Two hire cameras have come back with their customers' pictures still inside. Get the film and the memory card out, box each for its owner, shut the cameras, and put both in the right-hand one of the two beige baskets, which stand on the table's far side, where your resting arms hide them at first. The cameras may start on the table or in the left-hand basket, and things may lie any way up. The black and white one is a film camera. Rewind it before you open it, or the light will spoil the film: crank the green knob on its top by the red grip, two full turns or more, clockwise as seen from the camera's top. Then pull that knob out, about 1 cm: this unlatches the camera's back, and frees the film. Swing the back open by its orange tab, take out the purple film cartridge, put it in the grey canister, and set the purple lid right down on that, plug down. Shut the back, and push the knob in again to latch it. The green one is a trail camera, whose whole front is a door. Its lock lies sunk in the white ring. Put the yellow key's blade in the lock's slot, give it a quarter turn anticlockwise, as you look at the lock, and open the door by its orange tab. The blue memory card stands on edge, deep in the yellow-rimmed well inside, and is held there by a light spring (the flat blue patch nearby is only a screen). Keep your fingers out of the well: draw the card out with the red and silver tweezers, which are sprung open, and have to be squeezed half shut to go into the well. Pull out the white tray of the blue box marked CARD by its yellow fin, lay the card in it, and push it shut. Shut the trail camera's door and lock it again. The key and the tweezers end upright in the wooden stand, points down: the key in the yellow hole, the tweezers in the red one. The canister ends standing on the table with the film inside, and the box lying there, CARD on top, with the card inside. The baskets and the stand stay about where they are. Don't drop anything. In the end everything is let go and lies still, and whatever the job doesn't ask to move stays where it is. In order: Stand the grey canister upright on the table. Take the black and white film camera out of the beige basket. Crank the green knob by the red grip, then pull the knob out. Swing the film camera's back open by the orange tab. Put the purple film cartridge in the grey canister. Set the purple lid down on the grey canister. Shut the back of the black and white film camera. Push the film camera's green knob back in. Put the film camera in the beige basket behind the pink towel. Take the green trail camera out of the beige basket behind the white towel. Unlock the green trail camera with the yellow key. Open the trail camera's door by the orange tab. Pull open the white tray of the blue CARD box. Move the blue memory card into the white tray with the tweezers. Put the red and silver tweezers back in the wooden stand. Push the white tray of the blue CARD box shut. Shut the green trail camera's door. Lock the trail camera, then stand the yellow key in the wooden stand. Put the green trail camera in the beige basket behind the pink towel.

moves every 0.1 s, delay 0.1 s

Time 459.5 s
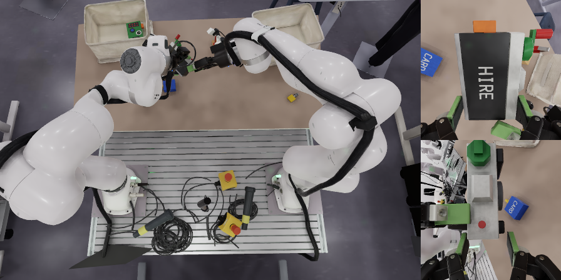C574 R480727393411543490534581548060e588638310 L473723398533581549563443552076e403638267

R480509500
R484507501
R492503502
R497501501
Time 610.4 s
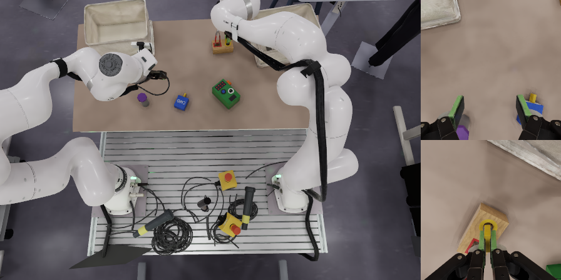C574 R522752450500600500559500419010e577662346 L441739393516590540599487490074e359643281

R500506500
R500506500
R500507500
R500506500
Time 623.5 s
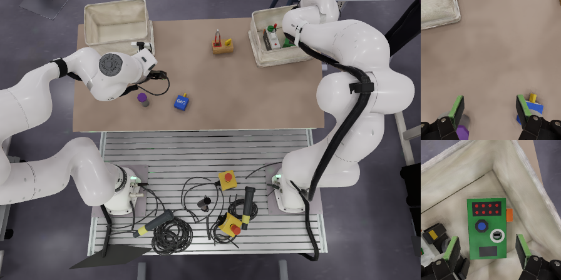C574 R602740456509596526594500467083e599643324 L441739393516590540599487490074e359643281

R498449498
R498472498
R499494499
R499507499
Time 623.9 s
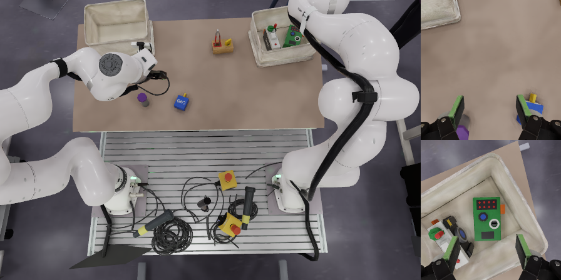C574 R602723456509596525594500467083e598641319 L441739393516590540599487490074e359643281

R499503500
R499498498
R499500498
R499501498
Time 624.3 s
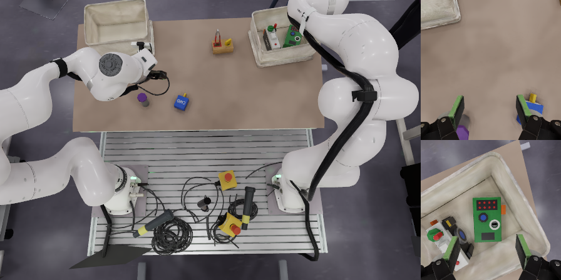C574 R602724456508596525595500467083e598641320 L441739393516590540599487490074e359643281

R499501498
hold
hold
hold
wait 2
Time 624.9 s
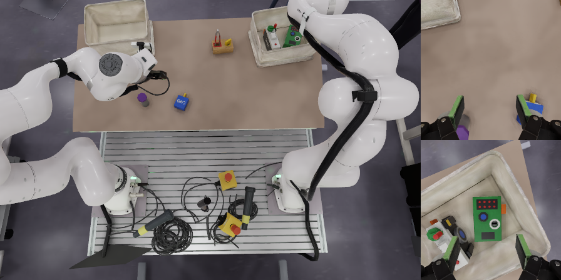C574 R602724456508597525595500468083e598641320 L441739393516590540599487490074e359643281

hold
hold
hold
hold
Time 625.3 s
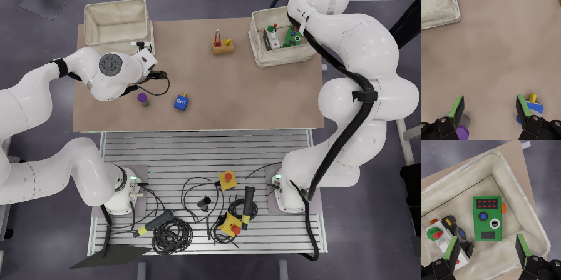C574 R602724455508597525595501468083e598641320 L441739393516590540599487490074e359643281

hold
hold
hold
hold
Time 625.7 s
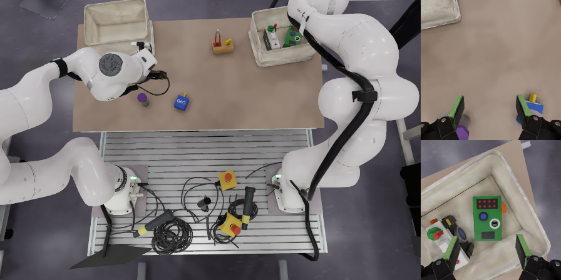C574 R602724455508597525595501468083e598641320 L441739393516590540599487490074e359643281

hold
hold
hold
hold
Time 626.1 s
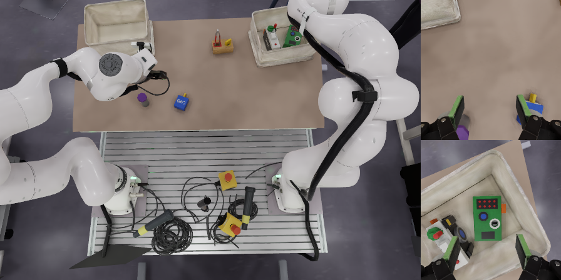C574 R602724455508597525595501468083e598641320 L441739393516590540599487490074e359643281

done
